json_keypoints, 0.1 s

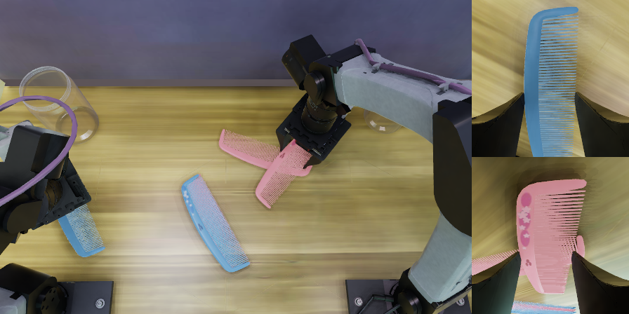R 278 -134 17, 0 0 -100, -64 -77 0, 53. L 175 296 57, 43 25 -87, 49 -87 0, 53. Camera 2 -1 717, 36 -1 -93, -1 -100 1
{"right": {"points": [278.7, -133.8, 137.0, 301.9, -105.6, 16.9, 254.9, -162.0, 17.1]}, "left": {"points": [123.3, 265.7, 161.1, 193.3, 263.6, 57.0, 157.2, 327.6, 57.3]}}

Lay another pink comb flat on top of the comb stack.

{"right": {"points": [281.1, -133.2, 156.4, 305.2, -105.8, 37.8, 264.9, -154.2, 35.1]}, "left": {"points": [123.1, 265.6, 161.1, 190.5, 268.1, 57.0, 159.6, 322.9, 57.3]}}
